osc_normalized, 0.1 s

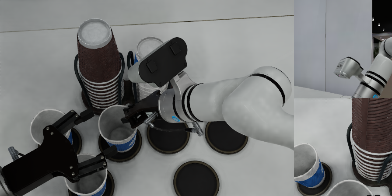R 449 61 97, 36 51 -78, 66 -73 -17, 5. L 339 113 250, 46 -89 0, -89 -46 0, 63. Camera 110 57 782, 47 -4 -88, -8 -100 0

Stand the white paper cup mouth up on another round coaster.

[0.004, -0.003, -0.003, 0.000, 0.000, 0.000, 0.98, 0.000, 0.000, 0.000, 0.000, 0.000, 0.000, -0.99]
